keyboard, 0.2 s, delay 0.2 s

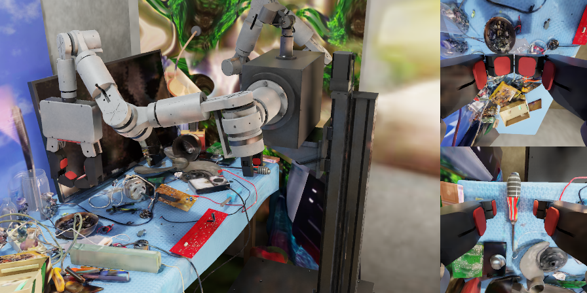R 140 843 2044, 10 99 -4, -39 0 -92, 106. L -435 675 1450, 0 100 0, 93 0 -38, 0. Camera 866, 0 34 94, 100 0 0

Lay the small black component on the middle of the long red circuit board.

R> a2 r12 s1 x1
